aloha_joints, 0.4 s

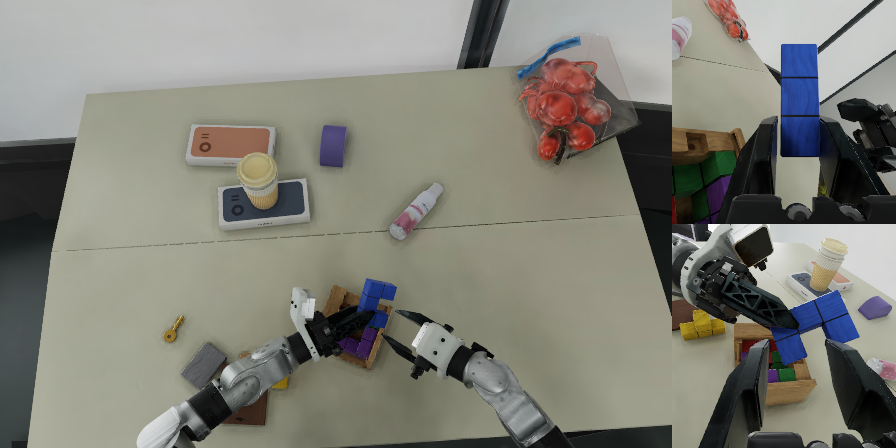R joints -19 -72 18 -26 56 14 22, 296 -77 167, 53 81 -26, 85 -49 20, 37. L joints -41 46 -50 -6 -101 2 -11, 328 -30 144, 51 -86 1, -56 -32 76, 24. Camera 48 -8 1058, 43 3 -90, 3 -100 -2
[-0.722, 0.797, -0.878, -0.107, -1.766, 0.039, -0.200, 0.29, -0.339, -1.252, 0.309, -0.452, 0.969, 0.237, 0.389, 0.45]

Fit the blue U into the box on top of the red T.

[-0.708, 0.786, -0.844, -0.093, -1.749, 0.067, -0.205, 0.13, -0.473, -1.310, 0.412, -0.449, 0.693, 0.240, 0.484, 0.44]
